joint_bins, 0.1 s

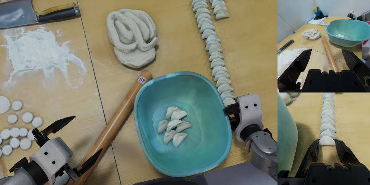R joints 10 -75 50 -14 69 -26 -25, 203 -258 10, 79 -1 -62, -2 -100 -1, 38. L joints -36 105 -76 -36 -51 -24 -9, 198 96 140, 45 -78 -44, -89 -45 -11, 82. Camera 114 5 723, 24 -6 -97, -26 -97 0

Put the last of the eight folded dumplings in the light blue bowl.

133 121 126 120 130 126 126 114 128 128 128 128 128 128 128 255
